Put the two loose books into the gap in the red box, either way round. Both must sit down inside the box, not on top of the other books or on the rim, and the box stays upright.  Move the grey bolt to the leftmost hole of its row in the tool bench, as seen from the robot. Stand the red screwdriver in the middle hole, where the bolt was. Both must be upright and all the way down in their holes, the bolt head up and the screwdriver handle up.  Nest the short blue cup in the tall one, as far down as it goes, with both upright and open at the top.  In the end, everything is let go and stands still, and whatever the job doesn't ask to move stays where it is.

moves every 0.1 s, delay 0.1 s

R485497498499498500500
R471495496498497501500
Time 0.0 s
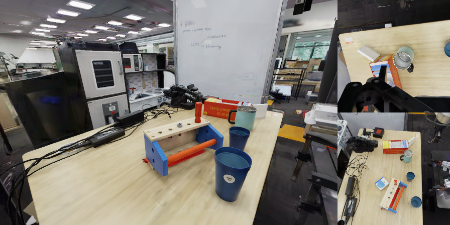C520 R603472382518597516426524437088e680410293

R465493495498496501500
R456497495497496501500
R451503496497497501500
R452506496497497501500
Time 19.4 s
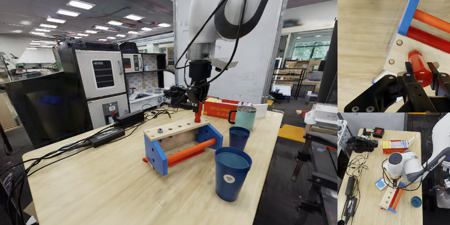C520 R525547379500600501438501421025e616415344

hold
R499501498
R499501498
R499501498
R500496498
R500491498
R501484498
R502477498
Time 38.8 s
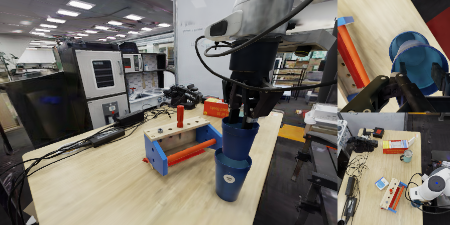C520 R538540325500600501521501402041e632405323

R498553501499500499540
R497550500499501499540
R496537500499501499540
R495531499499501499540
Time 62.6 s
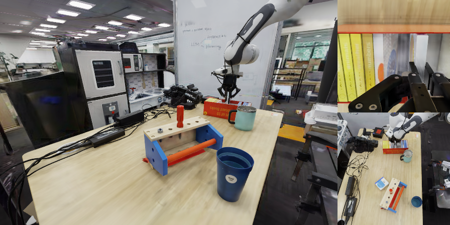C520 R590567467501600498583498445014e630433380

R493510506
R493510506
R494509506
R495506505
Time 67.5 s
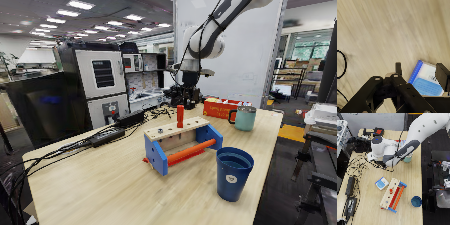C520 R522559426497600499543501410052e606434364

R472500479501509496500
R470502478501509496500
R469503478501509496500
R472502480501508496500
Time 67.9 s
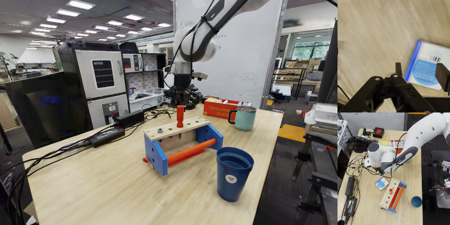C520 R511562418497600499535500406052e600439362

R471504479501508496500
R470506479501509496500
R472505481501508496500
R471509481501509496500
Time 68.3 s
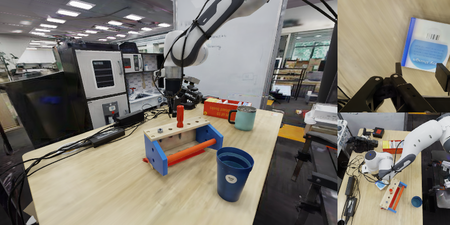C520 R501566411497600499526500403052e595445360

R470512481501509496500
R472512483501508496500
R476516486501507497500
R482517490501507497500
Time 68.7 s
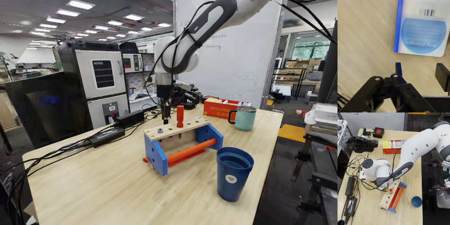C520 R492572405497600499518499402052e589453358

R487515493501506497500
R490512495501505497500
R492505496502503497500
R495502497502502497500
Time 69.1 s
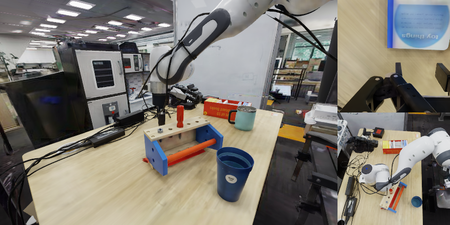C520 R488580403498600499511499401052e586461357

R497499497501501497500
R499498498501500497500
R500498498501500497500
R501499498501500497500
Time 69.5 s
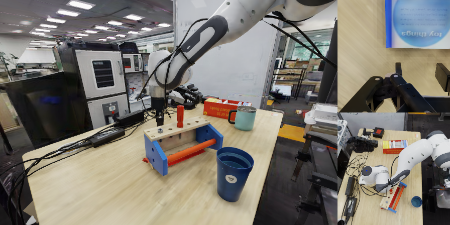C520 R487583403498600499510499401052e585464357

R501499497501500497500
R500498497
R500494498
R499491498
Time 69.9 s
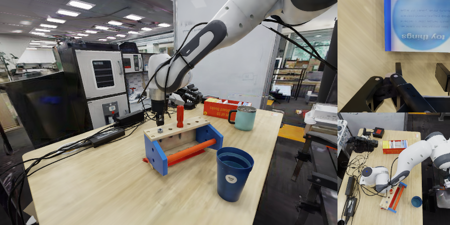C520 R487586403498600499510499401052e584466357

R500489498
R500489497
R500489497
R501490497
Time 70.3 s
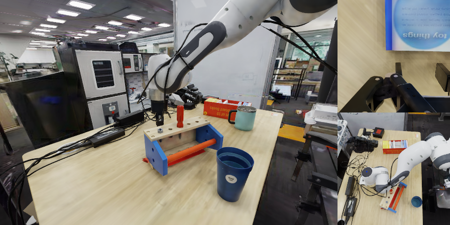C520 R487586403498600499510499401052e584467357

R502491497
R503493498
R504495499
R504497500
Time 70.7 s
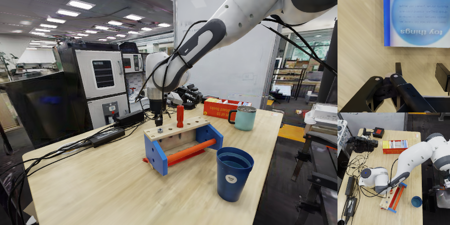C520 R486584402500600500510500401052e583467356

R503498499
R503500498
R503500498
R503500498
R502500498
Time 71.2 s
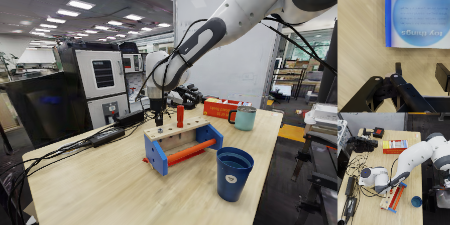C520 R487583402501600501510500401052e584466356

hold
hold
hold
hold
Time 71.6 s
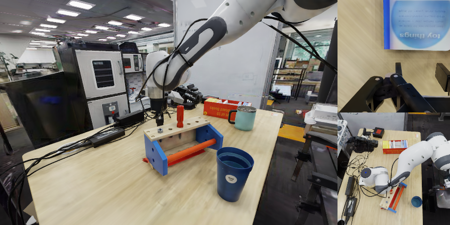C520 R487583402501600500510500401052e584465356

hold
R498501500
R498501500
R502509501
R506517502
R511517503
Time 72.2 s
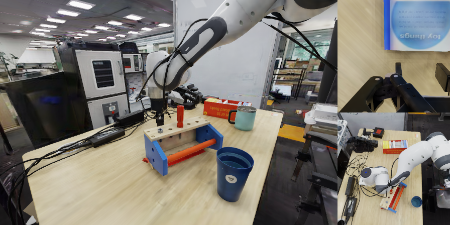C520 R488584402501600500510500400052e584465356

R514515503
R516509499500491501500
R518504494500482501500
R529499494500476500500
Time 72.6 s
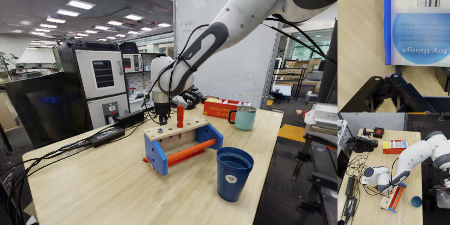C520 R492588403500600500512500401052e585464357

R542498496500474499500
R542498500501478498500
R546498510501492498500
R546498517501504499500
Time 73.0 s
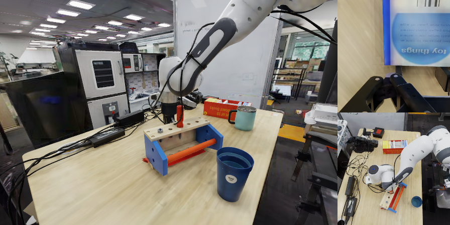C520 R500589402499600499531499405052e588457359

R538498518502508499500
R532498519502515499500
R526498518502521499500
R522497517501525499500
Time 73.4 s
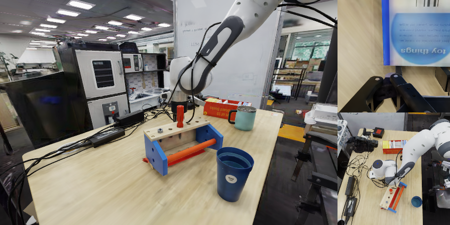C520 R511589407500600499522499402052e592451362

R520498516501527500500
R526498515501527500500
R531498514501528500500
R532498512501528499500
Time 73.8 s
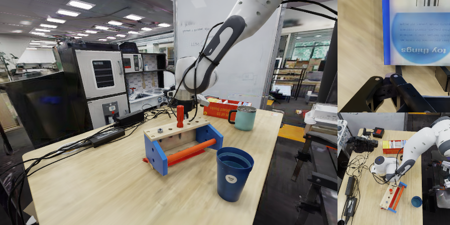C520 R518589411500600499495499400052e594449362

R530497510501528499500
R528497509501528499500
R526497507501528500500
R531497500501527500500
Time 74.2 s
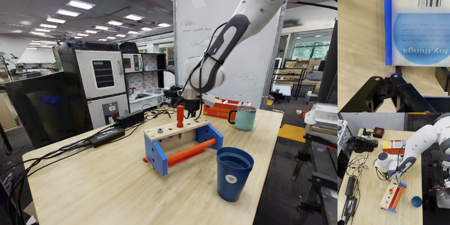C520 R528589415500600499463499407052e596445362

R537497493502525500500
R534497490501520499500
R538497485501520499500
R540497482501521499500
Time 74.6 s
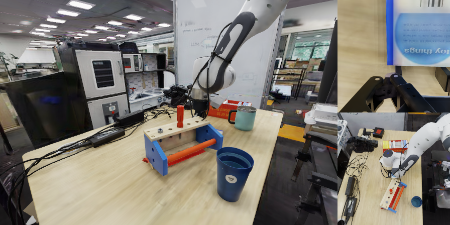C520 R537589414499600499445499417052e598441360

R534497484501518499500
R535496481501518499500
R536496478501520499500
R530496481501517499500
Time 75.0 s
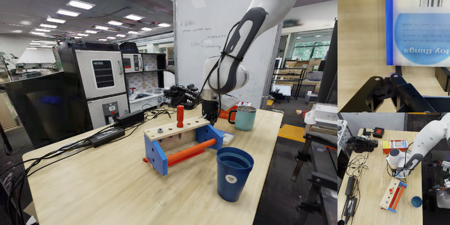C520 R549589408500600499427499431052e601435357

R531496477501518499500
R531496474501520499500
R525496478501517500500
R525496473501518500500
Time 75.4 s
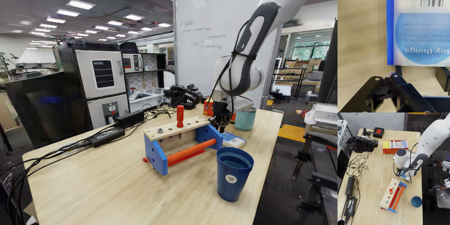C520 R558589401500600499417500444052e602431355

R525496471501520500500
R520496474501517500500
R517496478501519500500
R515496483501522500500
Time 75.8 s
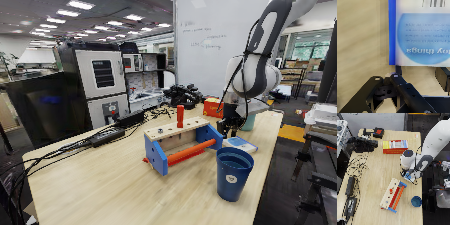C520 R566589393500600499408500461052e604427351

R512496477501520500500
R510496468501517500500
R506496467501512500500
R503496463501510501500
